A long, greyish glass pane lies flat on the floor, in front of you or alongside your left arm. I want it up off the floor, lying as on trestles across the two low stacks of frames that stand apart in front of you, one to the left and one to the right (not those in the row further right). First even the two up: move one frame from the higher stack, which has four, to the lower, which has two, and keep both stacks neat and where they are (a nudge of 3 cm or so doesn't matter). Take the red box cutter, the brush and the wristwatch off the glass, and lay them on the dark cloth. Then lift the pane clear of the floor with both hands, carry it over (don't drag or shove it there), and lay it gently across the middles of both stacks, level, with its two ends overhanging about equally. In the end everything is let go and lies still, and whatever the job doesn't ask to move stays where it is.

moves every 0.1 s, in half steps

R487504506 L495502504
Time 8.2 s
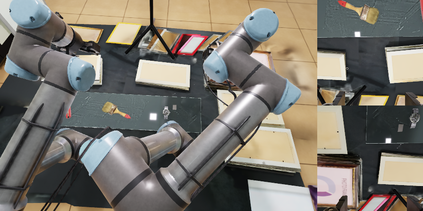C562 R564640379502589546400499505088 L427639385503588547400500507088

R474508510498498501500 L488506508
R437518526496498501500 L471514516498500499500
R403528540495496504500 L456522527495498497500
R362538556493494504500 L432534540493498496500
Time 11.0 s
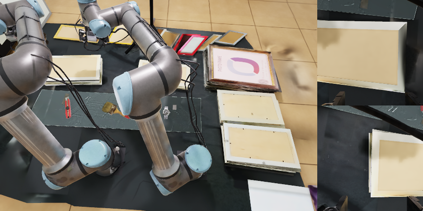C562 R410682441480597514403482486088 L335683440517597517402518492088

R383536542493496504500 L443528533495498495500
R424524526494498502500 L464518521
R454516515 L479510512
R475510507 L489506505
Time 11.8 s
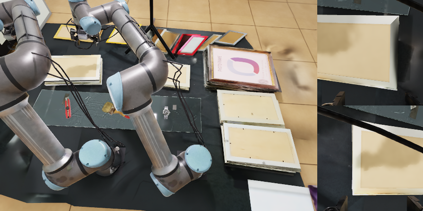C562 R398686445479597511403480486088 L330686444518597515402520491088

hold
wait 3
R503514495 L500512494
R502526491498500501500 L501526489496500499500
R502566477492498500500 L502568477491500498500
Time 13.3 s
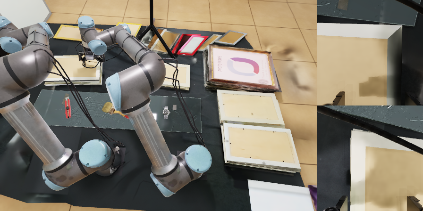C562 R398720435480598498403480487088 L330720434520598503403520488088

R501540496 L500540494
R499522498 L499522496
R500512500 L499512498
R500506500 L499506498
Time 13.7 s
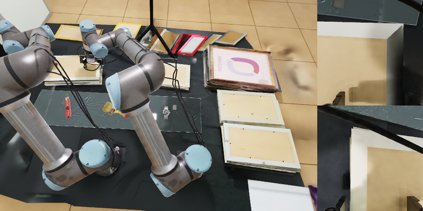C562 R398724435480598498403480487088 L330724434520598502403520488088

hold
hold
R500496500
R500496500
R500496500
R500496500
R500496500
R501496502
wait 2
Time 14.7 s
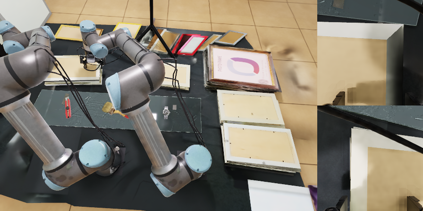C562 R398724435480598498403480487087 L330724434520598502403520488088

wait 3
R500500500
R498500501 L502500501
R496500499
R496500499 L504500501
R494502500 L504500501
R495504497 L506502500
R495504497 L506502500
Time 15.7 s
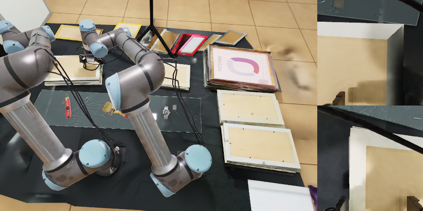C562 R397723435480598498403479487087 L330724434519598502403519488088

R495506497 L506502500
R495506497 L506502500
R495506497 L506502500
R495506497 L506502500
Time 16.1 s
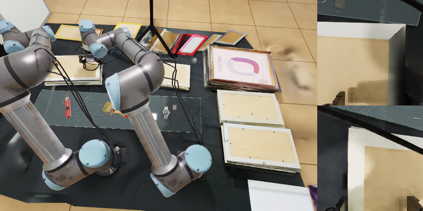C562 R397723435480598498403480487087 L331724434519598502403520488088

R498504499 L504500501
R498502499 L504500501
R498502499
L504500499
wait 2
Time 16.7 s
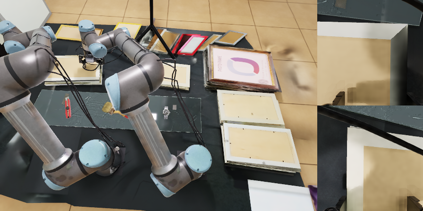C562 R396724435480598498403480487088 L331724434519598502403519488088

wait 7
R496500499
R496500499
R496500499
R496500499
R495500497 L502500501
R495500497 L504500501
R495500497 L504500501
R495500497 L504500501
R495500497 L505500503
R495500497 L505500503
R495500497 L505500503
R495500497 L505500503
R495500497 L505500503
R495500497 L505500503
R495500497 L505500503
R495500497 L505500503
R495500497 L505500503
R495500497 L504500501
R495500497 L504500501
R495490497 L505490503
R495480497 L505480503
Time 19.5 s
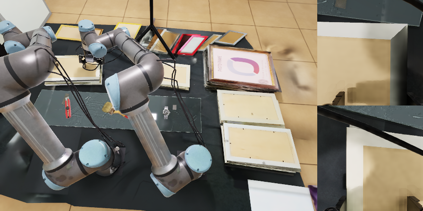C562 R396724436480598498403480488088 L331724434519598502403519488088

R507460496 L515460502
R517442495 L526444503
R553440495501502502500 L561446503
R584444495 L593454505499504498500
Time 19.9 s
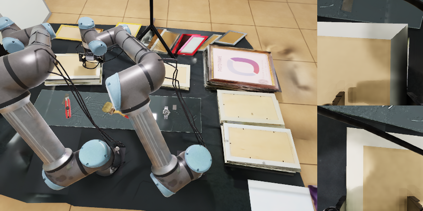C562 R398720435481598497403480488088 L333719434519598502403519488088

R624462492501504502500 L633470506
R653474490501506502500 L662484506499506498500
R673484488501506502500 L683492506500508500500
R685490487501506502500 L695498507500508500500
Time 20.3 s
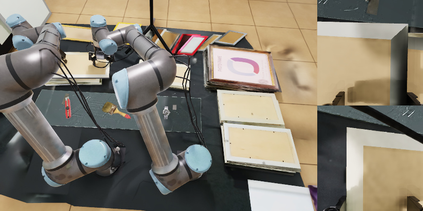C562 R417717434481598498402481490088 L351716434519598501402519490088

R692492487501506502500 L701502505500508500500
R694494486501506502500 L704502506501508498500
R694496486502506501500 L705504506501508498500
R696496486502506501500 L705502506501508498500
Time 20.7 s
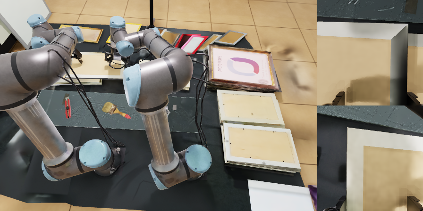C562 R437717433481598498402481493088 L372716435519598501402519493088

R696496486502508501500 L707502505499508498500
R696496486501508502500 L707502505499508498500
R696498486501508502500 L707502503500508500500
R696498486501506502500 L707504503500508500500
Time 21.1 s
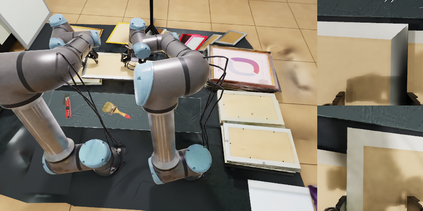C562 R465717432481598499402481496088 L400716436519598500402519496088

R694498486501506502500 L707504503500508500500
R694498486502506501500 L705504506500508500500
R694498486502506501500 L705502506499508498500
R694498486503508503500 L707502505499508498500
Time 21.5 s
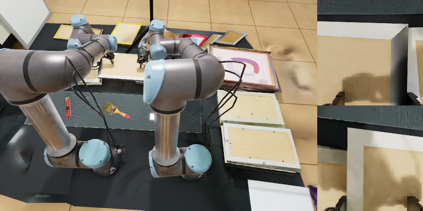C562 R486717430481598499402481499088 L421717436519598500402519499088

R694498486501508504500 L707502505501508498500
R696498486501508502500 L707502505501508498500
R696498486501506502500 L707502505501508498500
R696498486501506502500 L707502505499508498500
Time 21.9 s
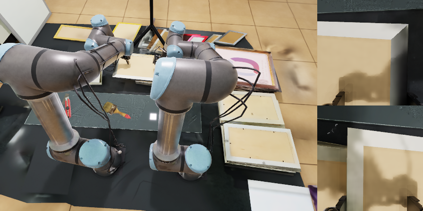C562 R513717429481598500402481502088 L448717437519598499402519503088

R689500486501506502500 L703504505499508498500
R685502487501506502500 L697506504500508500500
R657518489 L670520504500506500500
R630532490501504502500 L642536503
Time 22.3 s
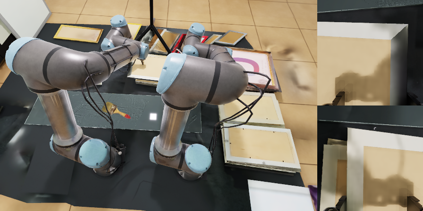C562 R535718428480598501402480505088 L471718438519598498402519505088

R587548492 L599550503
R555558495 L565560502
R528554496 L538554504
R512546497 L523546502
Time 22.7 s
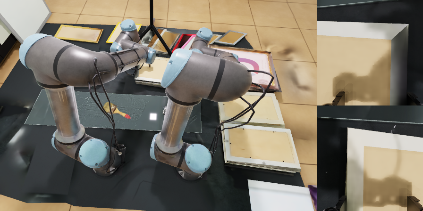C562 R544724427480598501402480506088 L479724438519598498402519506088

R503530497 L513532501
R499518498 L509520502
R498510499 L506512500
R496504499 L506506500
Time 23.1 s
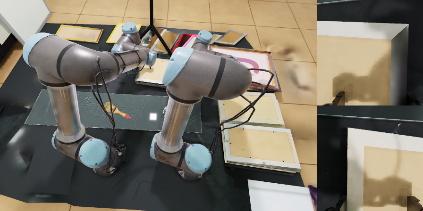C562 R545727427480598501402480506088 L480727438519598498402519506088

R496502499 L506504500
R496500499 L506502500
R495500497 L506502500
R495500497 L506502500
R503500497 L497500503
R512500497 L485500504
R517488495 L481478505
R523474493 L477456507
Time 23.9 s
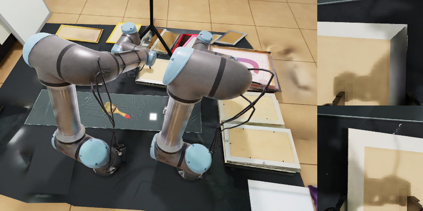C562 R545727427479598501402479506088 L480727438519598498402519506088

R521444494 L478418504
R518414497 L482390501
R506398490501500498488 L476384480501490502462
R498392484501500498488 L468386461501480502462
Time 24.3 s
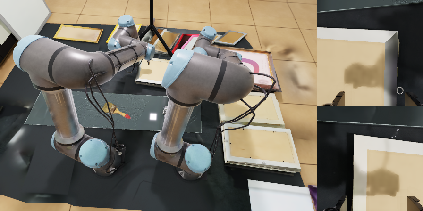C562 R547719426480598501402480506088 L478716437519598498402519505088

R480402458500500494488 L446412420500460506462
R462414434502498491490 L426436386500444508490
R441436402501496489493 L408466354499430511471
R426458378501494487500 L401486335498422513486
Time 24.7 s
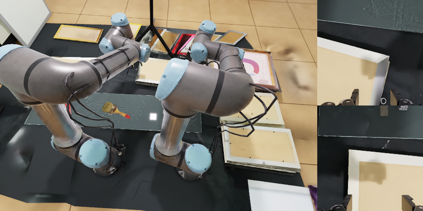C562 R544709421482598501402482505075 L471707428517599501402517489050

R415480362500494485500 L396500324496416514500
R410494353499494484500 L392506317496414514500
R407504350501494483500 L391510315494412514500
R407508348501494483500 L389512313493412512500
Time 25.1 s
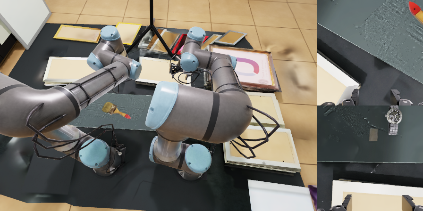C562 R532707402489599500401489502075 L457707403509599504413510451050

R407510348501492483500 L388514311491412513500
R409512349501492483500 L389514313491412511500
R418510365502494485500 L398514325490418509500
R428510379501494487500 L406514340490424509500
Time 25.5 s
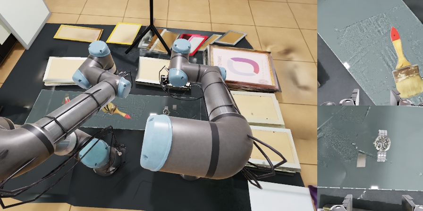C562 R522708387495600500400495499075 L446708384504600503433505426050

R445508408501496489500 L426512373491440507500
R459506429500498492500 L443510402493454506500
R474504453 L462506438497470503500
R485502471 L477504463499482502500
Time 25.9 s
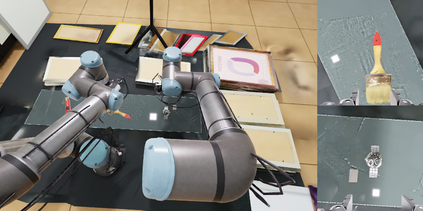C562 R515709376499600500400499498075 L437709368501600501453501412050

R493502483 L486502481498490501500
R498500492 L493502490
R499500496 L495500495
L498500499
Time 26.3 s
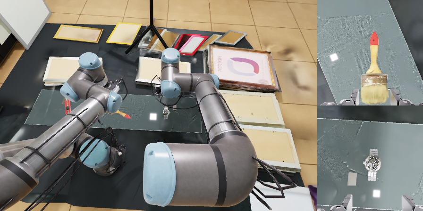C562 R515709374500600500400500498075 L436709366501600500456500410050

hold
hold
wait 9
R500510494 L505510496
R502520487 L510520493
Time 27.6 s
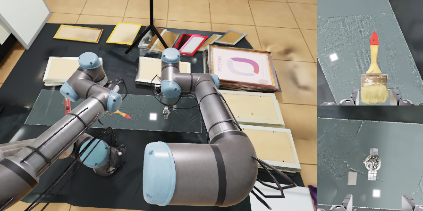C562 R515709374500600500400500498075 L436709367501600500456500410050

R505546467500504500500 L527548484501502502500
R506572448500508500500 L543572475
R509604437500510500500 L554604470
R509630429501512502500 L561630466501504502500
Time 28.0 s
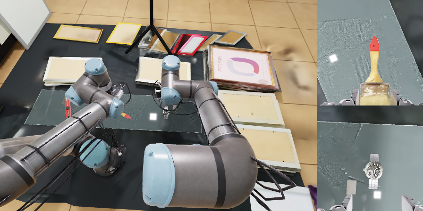C562 R515717369500600500400500500075 L441717364500600500456500410050

R508632441501508502500 L550632471
R506626455500506500500 L535628477
R504600470 L521600486
R501576481 L510578491
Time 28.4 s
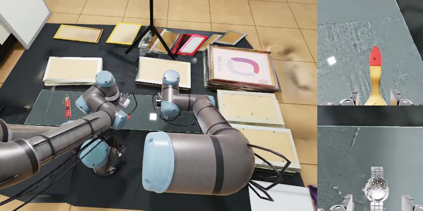C562 R516732364500600501400500503075 L446732362500600500454500411050

R501550489500502500460 L503550495500500500460
R500530494500502500460 L501530496500500500460
R501516496500500500460 L499516498498500501460
R501508496 L499508498
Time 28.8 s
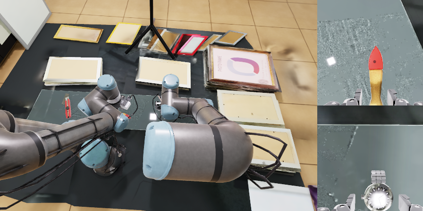C562 R516736363500600501400500504061 L446737361500600500454500411035

R501504496500500500460 L499504498498500501460
R501504496500500500460 L499502498500500500473
R501502498500500500461 L499500498500500500482
R501502498498500501464 L499500498500500500482
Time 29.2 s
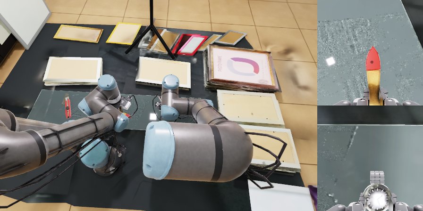C562 R516737363500600501400500504036 L446737361500600500454500411018

R501502498498500501464 L498500499500500500482
R499502498498500501464
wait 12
R501494498 L502488501
R501486498 L501476502
R499464496 L494450500
R499444496 L487428499500498500490
